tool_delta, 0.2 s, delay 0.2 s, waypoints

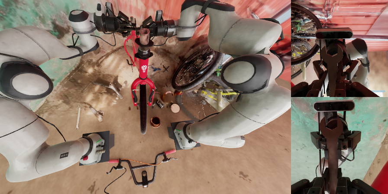R -27 357 547, -97 0 -23, 0 100 0, 18. L -51 357 584, 100 0 -5, 0 -100 0, 18. Camera 1106, 6 95 31, 100 -6 0

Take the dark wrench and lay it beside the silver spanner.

R500500499500500500532 L500500500499500499482
